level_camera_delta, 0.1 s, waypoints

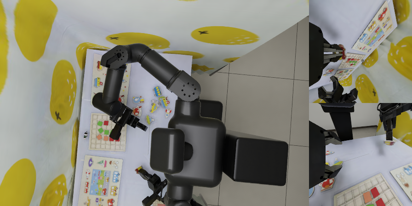R -71 1358 -64, 52 77 -37, -71 63 31, 71. L -68 1360 -316, -72 54 43, -9 -69 72, 7. Camera 1473, 0 100 5, 100 0 0

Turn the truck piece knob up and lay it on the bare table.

R520522520527499509499 L511521482485492480493
